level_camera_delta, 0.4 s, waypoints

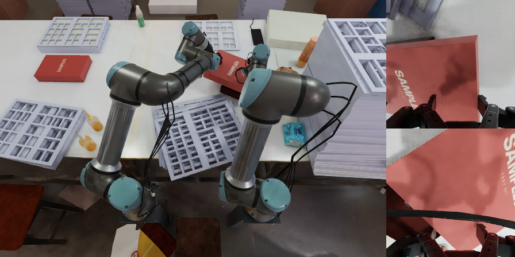R 356 863 882, 20 86 47, -49 -33 81, 71. L 131 854 972, 50 84 21, -73 29 62, 72. Camera 984, -1 86 51, 100 1 0

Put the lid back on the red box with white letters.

R523499485501499500501 L528501483500500500500
